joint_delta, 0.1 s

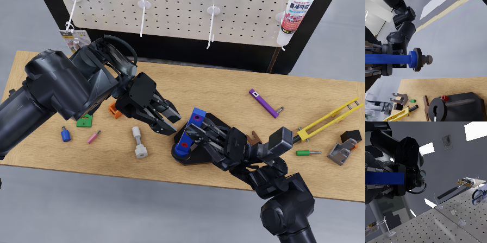R joints -5 -24 22 -112 -58 8 41, 411 -2 430, 30 84 45, 93 -15 -35, 17. L joints -67 41 -53 -101 -133 -56 73, 417 49 421, -34 -77 -55, 92 -15 -36, 31. Camera 136 -7 1164, 36 4 -93, 11 -99 0

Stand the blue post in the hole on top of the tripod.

R500500500500500500500483 L448470454493466459510499
